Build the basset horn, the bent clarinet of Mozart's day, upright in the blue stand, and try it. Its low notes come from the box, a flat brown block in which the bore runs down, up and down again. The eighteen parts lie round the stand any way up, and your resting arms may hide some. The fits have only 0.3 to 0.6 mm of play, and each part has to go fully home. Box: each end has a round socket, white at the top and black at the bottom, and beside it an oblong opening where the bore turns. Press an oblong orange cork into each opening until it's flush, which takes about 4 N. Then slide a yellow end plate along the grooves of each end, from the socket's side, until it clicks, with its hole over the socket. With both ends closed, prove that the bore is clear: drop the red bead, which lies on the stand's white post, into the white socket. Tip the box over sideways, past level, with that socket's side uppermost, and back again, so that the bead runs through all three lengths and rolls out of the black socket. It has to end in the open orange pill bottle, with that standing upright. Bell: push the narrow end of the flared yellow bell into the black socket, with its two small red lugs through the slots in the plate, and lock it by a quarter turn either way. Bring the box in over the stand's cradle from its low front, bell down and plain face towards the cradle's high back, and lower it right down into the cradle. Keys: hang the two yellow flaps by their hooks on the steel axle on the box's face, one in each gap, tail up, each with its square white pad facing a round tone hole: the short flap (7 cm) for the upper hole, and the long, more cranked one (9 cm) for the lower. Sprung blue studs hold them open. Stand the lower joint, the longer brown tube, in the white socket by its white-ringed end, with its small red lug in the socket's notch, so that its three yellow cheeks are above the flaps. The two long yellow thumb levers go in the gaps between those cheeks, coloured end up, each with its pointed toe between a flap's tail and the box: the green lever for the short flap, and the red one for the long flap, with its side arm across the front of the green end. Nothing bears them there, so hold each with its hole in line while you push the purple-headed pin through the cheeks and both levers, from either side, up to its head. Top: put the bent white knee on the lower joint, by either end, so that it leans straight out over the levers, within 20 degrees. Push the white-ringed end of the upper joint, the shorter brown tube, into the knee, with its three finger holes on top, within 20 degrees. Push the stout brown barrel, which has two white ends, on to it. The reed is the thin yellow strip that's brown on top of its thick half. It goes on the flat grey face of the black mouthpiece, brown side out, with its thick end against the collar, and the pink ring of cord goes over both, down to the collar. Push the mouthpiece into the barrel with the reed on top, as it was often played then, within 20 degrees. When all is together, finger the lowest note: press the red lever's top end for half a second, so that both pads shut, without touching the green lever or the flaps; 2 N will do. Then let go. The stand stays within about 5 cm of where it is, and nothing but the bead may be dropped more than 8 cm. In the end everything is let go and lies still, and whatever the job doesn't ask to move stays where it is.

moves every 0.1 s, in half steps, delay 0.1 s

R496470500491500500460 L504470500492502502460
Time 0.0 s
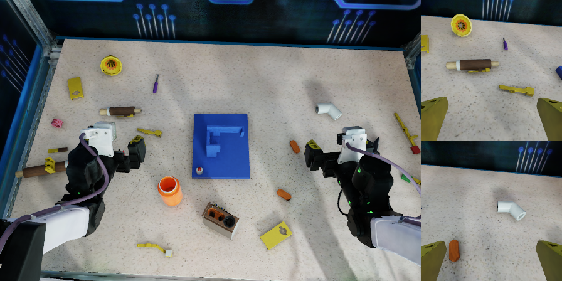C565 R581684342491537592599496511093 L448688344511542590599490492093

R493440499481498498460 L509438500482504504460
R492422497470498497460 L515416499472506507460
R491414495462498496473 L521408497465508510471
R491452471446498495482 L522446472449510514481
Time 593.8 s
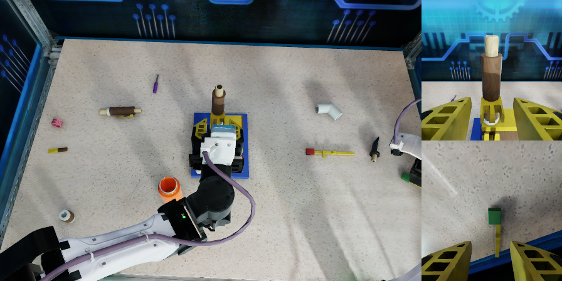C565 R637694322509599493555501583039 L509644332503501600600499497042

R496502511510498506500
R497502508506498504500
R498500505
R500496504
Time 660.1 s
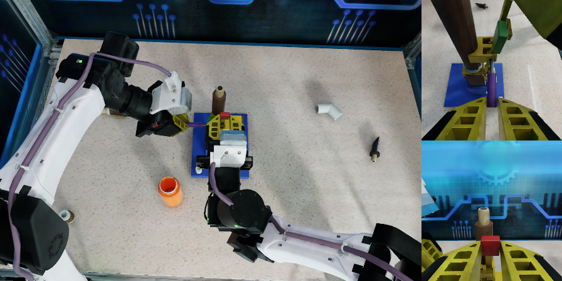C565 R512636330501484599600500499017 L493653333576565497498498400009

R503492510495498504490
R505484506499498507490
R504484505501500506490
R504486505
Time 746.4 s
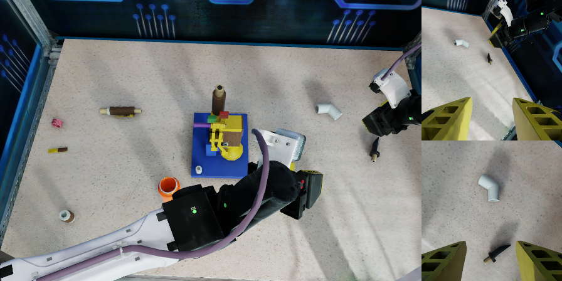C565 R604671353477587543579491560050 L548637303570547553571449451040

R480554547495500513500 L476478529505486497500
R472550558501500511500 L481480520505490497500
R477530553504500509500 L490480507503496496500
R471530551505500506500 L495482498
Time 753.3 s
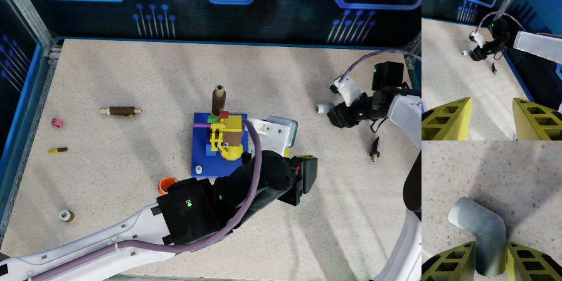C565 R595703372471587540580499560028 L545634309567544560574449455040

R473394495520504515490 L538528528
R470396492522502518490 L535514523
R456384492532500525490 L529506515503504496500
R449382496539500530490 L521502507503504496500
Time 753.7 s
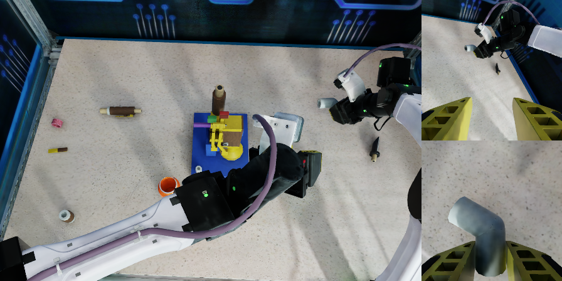C565 R593695371469584545582500557028 L548638313565546560575450457040

R454402493533498526490 L518500505503504496500
R451394495537496527490 L516502506
R448384494542496531490 L516504506
R455396489537494527490 L516504506
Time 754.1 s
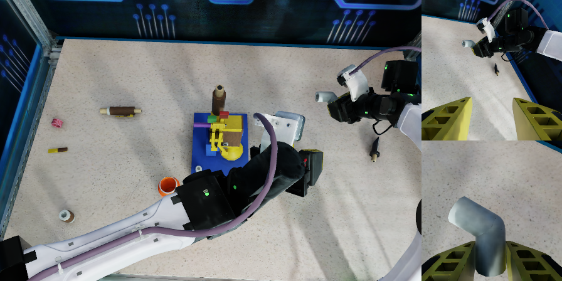C565 R588686369462575554583502556028 L549638313566546560575450456040

R452388483540492527490 L513506505
R450380480543490530490 L508504503
R452394474538490528490 L505500502
R449390467540486527490
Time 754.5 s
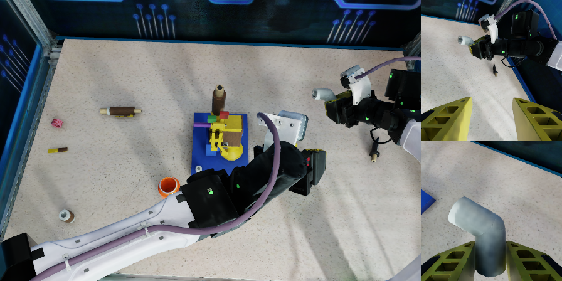C565 R582678365453562563582505556028 L551638314567545559574449455040

R448386461543484528490
R451394457539484526490
R452392450539482526490
R452392446540480527490
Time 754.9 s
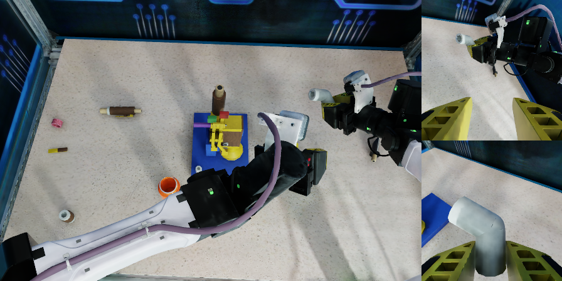C565 R576669359445548568580508560028 L551638314567544559573450455040

R453400438539480526490
R451404430538478524490
R451406426539476521490
R453408421537476522490
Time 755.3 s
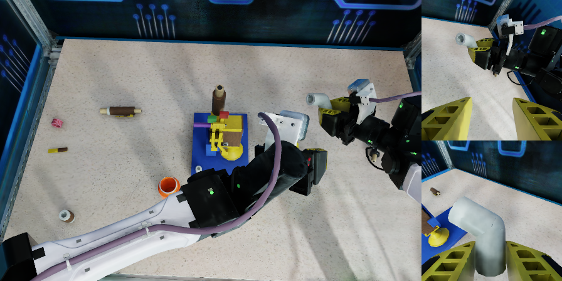C565 R570661350436534569575509566028 L551638314567544559573450455040

R455414415536474520490
R457422410536472520490
R458428409535472517490
R463438414533474513490
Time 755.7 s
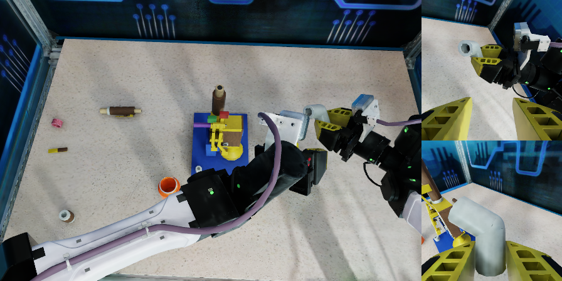C565 R564655339427519565568509573028 L551638314567544559573450455041

R467442423530476512490
R473450431527480509490
R479458442523482507490
R482464449522486505490
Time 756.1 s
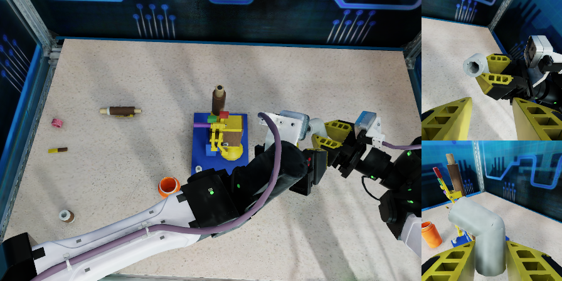C565 R560651329421509560561507579028 L551638314567544559573450455041

R485468454520488504490
R487474460517488503490
R489474463516490501490
R490474465516490501490
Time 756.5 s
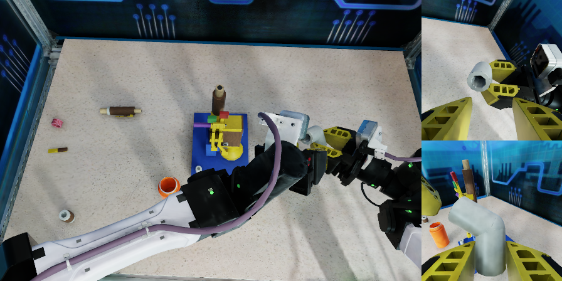C565 R559649325418505557557504582028 L551638314567544559573450455041

R489476463514492502490
R490478465514492502490
R491480471512492501490
R493482477511494499490
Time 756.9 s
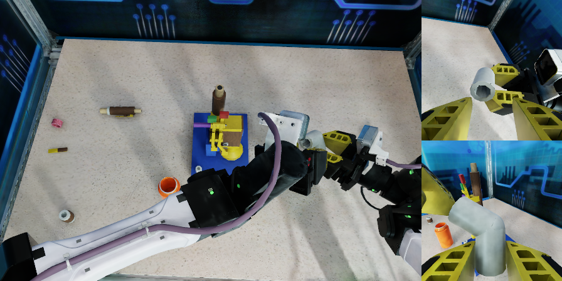C565 R558648322416502555555503583028 L551638314567544559573450455041

R495482480511496499490
R496482482511496499490
R496484482511496499490
R497486484509496500490
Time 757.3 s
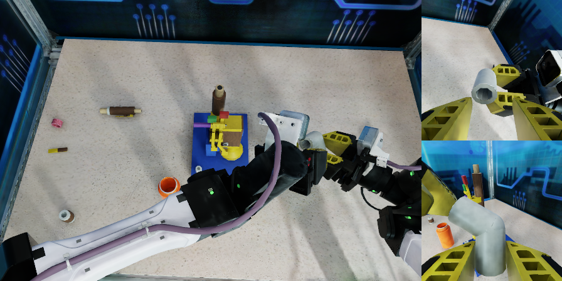C565 R557648321416502554554502584028 L551638314567544559573450455041

R496488487508498498490
R498490492
R498496496
hold
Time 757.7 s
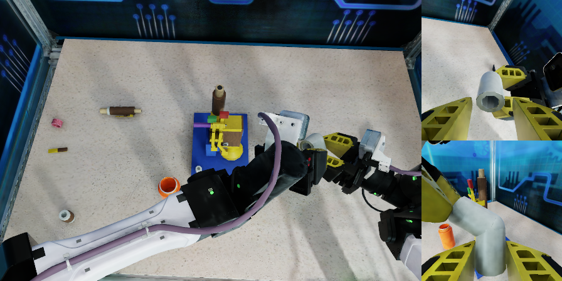C565 R557645319415500553553499585028 L551638314567544559573450455041

R501506502
R501506502
R501506502
R501504502
R501504502
R501504502
R501504502
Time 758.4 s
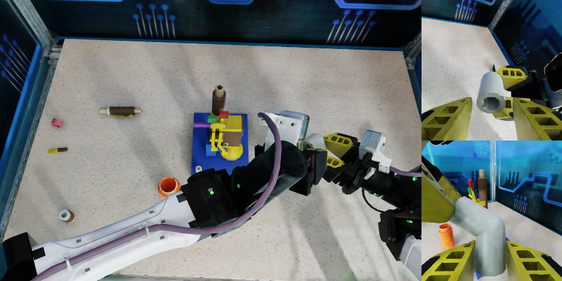C565 R557645319415499553553498585028 L551638314567544559573450455041

R501504502
R501504502 L509506509502498499500
R501504502 L518512518
R501504502 L523514524
L521508525505498496500
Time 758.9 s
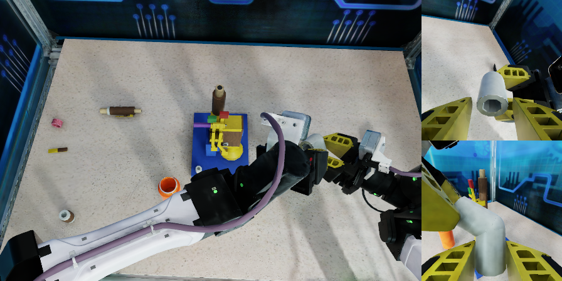C565 R557645319415500553553498585028 L552640315566546559574450455041

L519494522505498493500
L518486518507498492500
L518484520509498491500
L518486520509498491500
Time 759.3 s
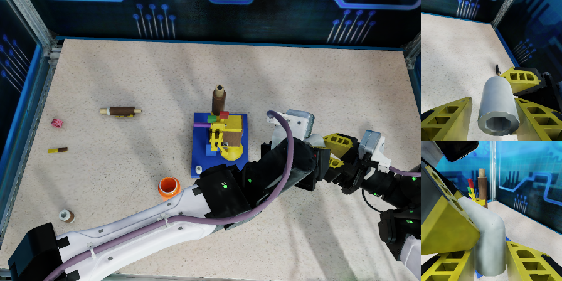C565 R557646319415500553553499585028 L555643317565547559575451456041

L517488521509498491500
L513486518507498492500
L509486514508498494500
L507484510506500495500
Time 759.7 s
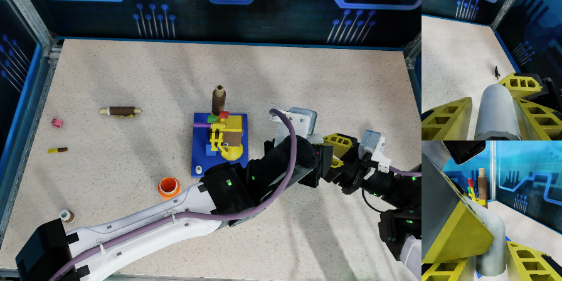C565 R557646319415500553553499585028 L556644319566545560575450456041

L506484508506500495500
L506484508506500495500
L506486508506500495500
L505488506505500496500
L504490505
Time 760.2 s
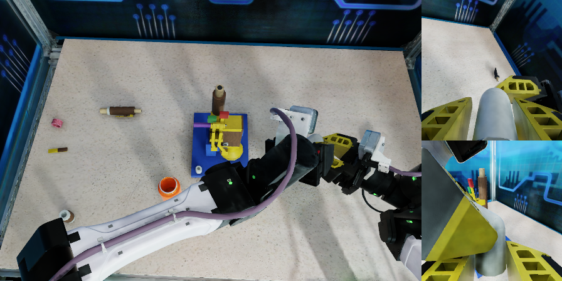C565 R557646319415500553553499585028 L557643320566544561574450455041

L502492504
L501496502
hold
hold
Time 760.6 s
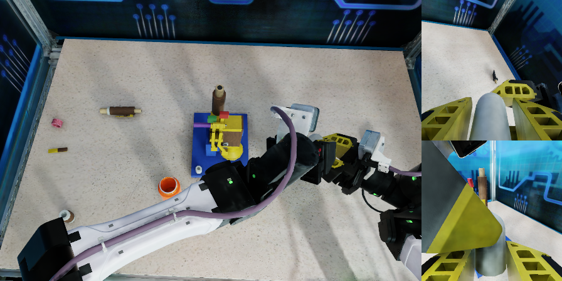C565 R557646319415500553553499585028 L557642320567542561573450454041

hold
L499502498500500500460
L499502498500500500460
L499502498500500500473
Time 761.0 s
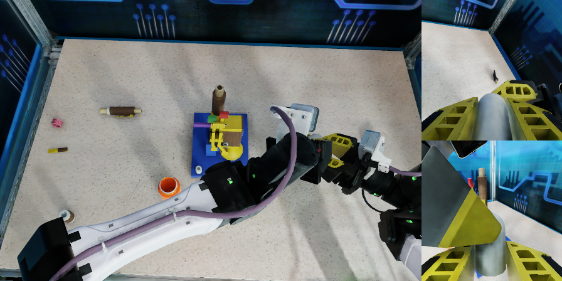C565 R557646319415500553553499585028 L557642320567542562574450455027

L499502498500500500473
L501502497500500500473
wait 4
R500500500500500500514
R498500501500500500512
R509500496500500500511
R520502490
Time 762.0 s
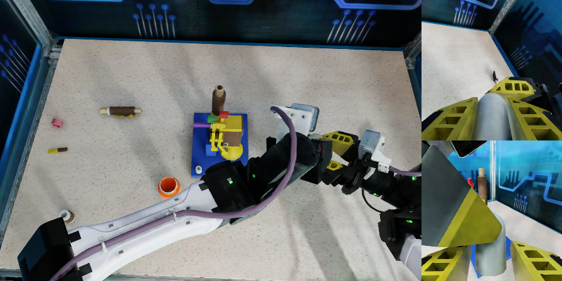C565 R557646319415500553553499585039 L557642320567542562573450454027

R531502485
R532502478 L498504501
R525498474 L498504501
R520494473 L498504501
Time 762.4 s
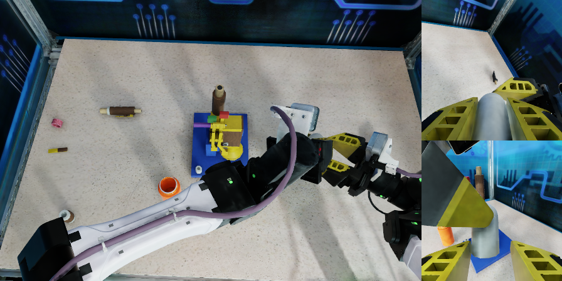C565 R561647319416500554554499584039 L557641320567541562573449454027

R517496476 L497504499
R513498476 L497504499
R514502478 L497504499
R514502478 L497504499
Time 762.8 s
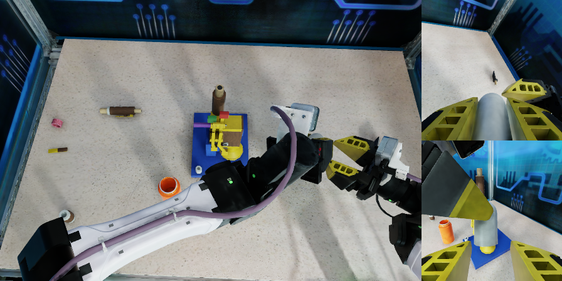C565 R564646317416500554554498584039 L557641320567541562573449454027

R510500480 L497504499
R505498482 L497504499
R499498485 L498504501
R501502488 L497504499
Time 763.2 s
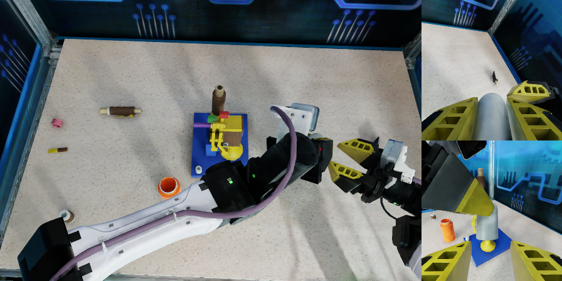C565 R565646315416499554554497584039 L557641321567541562573449454027

R502502490 L497504499
R502502490 L497504499
R500502491
R499502494
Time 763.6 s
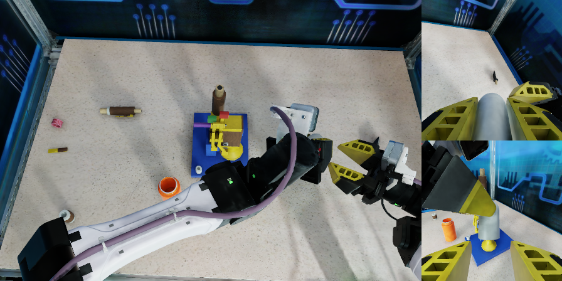C565 R566646315415499553553497585039 L557642320567542562573450455027

hold
hold
hold
hold
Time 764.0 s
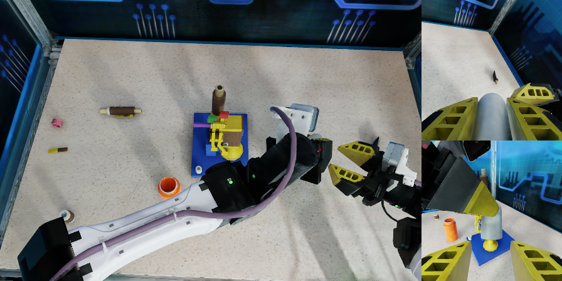C565 R565646314415499553553498585039 L557642320567542562573450455027

hold
hold
hold
R501498502 L485482520502490508490
R499498503502500499500 L471466541502482514490
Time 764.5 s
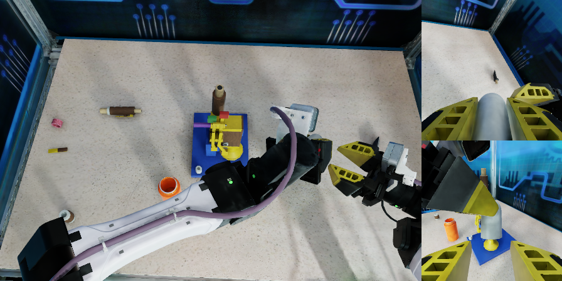C565 R565646314415500553553499585039 L557642320566542562574450455027

L469456546505480515490
R487490524 L461440557508476516490
R475484545499500498500 L449448560508474521490
R470476561498500496500 L444456558506474526490
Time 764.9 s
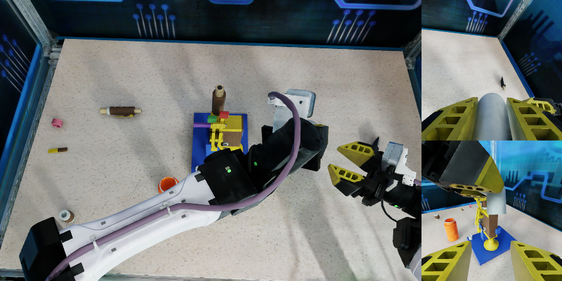C565 R565646314414500552552500586039 L553635326558545568580455461027

R462468578499504494500 L434458556507472528490
R459470586501508493500 L429458550506472531490
R455480591498510492500 L424458545507472532490
R451488588497512490500 L420458541505472533490
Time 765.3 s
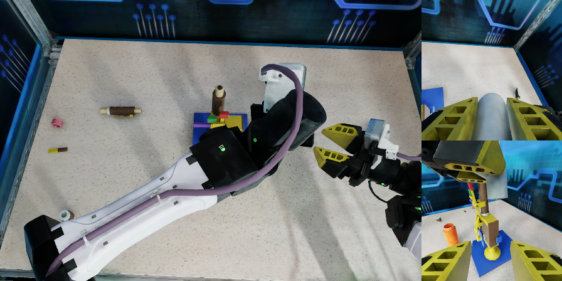C565 R557643323412503548548503588039 L544627333544547576589465471027

R448490585498512487500 L413462535505472533490
R442490581500512487500 L407464533503472534490
R461492563503512488500 L430480525502478528490
R465496557504510489500 L430478520502478528490
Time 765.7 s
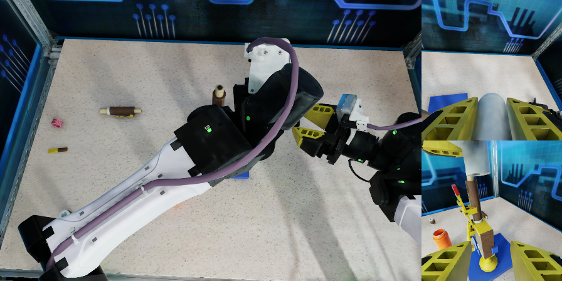C565 R548643333413509548549505587039 L533619338528549582595476482027

R463496553504510489500 L424480517501478530490
R452494557506506488500 L415470517502476532490
R460492546506506490500 L427474515503480525490
R468492540506506490500 L430480511503482525490
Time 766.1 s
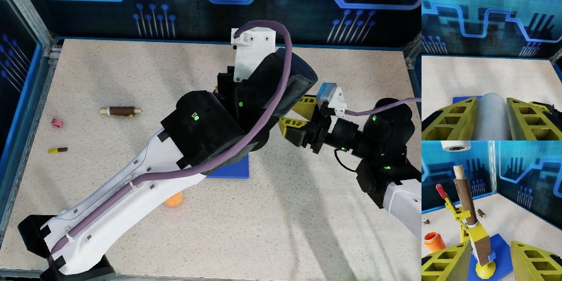C565 R541644338414514549550505586039 L523614340515550585599486491027

R473492535506506490500 L437492508501484524490
R470490534509506491500 L438488505501484521490
R471490532509504491500 L441482506502486519490
R480490527508504494500 L456484506502488514490
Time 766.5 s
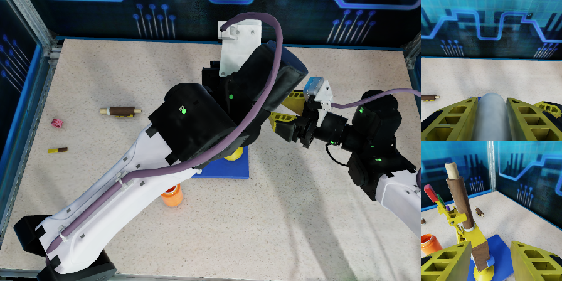C565 R537645341415517550551504586039 L516613341505551586600496497027

R488488526509504496500 L469492504503492510490
R491486522510504497500 L479500503503494507490
R492484520510504497500 L484510503503496505490
R492484520510502497500 L484508503504496503490
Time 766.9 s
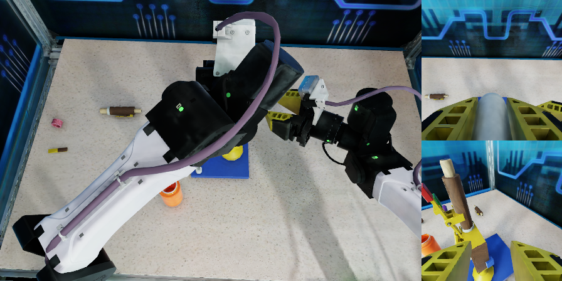C565 R537646342416519550552505585039 L513615342500552585600501500027

R491484518510502497500 L483488502509498496490
R492486515510502497500 L482470500512498492490
R495490509508502498500 L481468498512498492490
R498494505 L486470502510498493490
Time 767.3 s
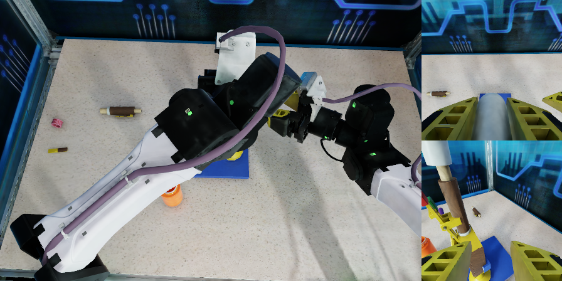C565 R536645344416518551552502585039 L512620342498553585600504500027

R500494504 L486470502508496494490
R499494503 L486468502508496494490
R499492503 L485468501508496494490
R498492501 L485468501508496494490
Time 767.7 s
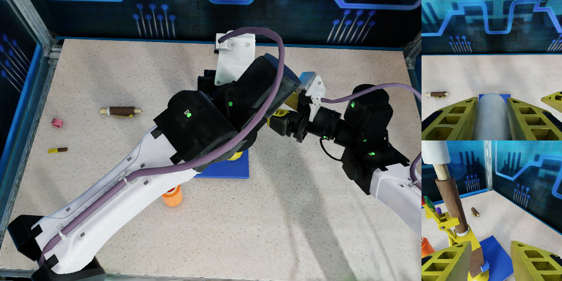C565 R536645344417519552553501585039 L512620342498553585600503500027

R498492501 L485470501508498494490
R500494500 L487472500506498495490
L491482500
L498496501
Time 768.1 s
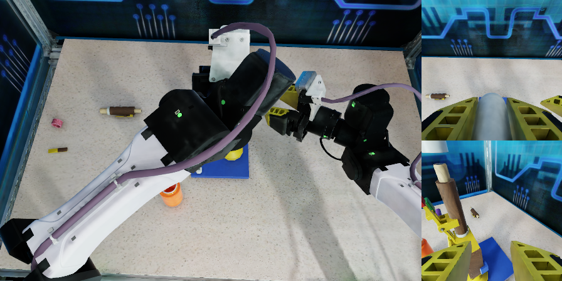C565 R535644345417518552553500585039 L511616342499550587600500501027

L504504503
L505506502
L505506502
L505506502
L505506502
L504506503
L504506503
L504504503
L504506503
L503508501
L500510500500502500490
L500516500
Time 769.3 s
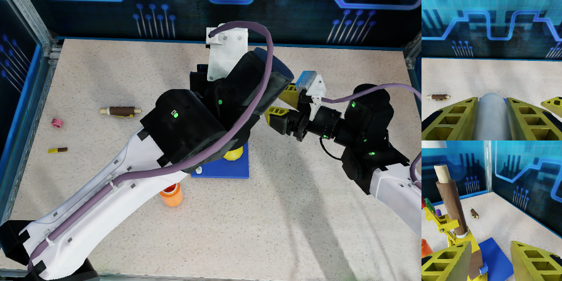C565 R535644345417517552553499585039 L510615342499549587600500501027

L498520501
L495514498502502499490
L491504495505504496490
L490498494505502496490
